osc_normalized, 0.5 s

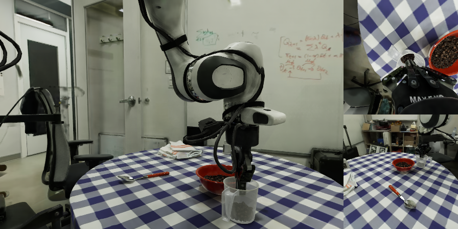R 519 -198 67, 0 0 -100, 79 61 0, 5. Camera 40 -391 294, 75 65 -8, 66 -76 0

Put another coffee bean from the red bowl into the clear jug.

[0.012, -0.001, 0.112, 0.003, 0.001, 0.002, 0.59]
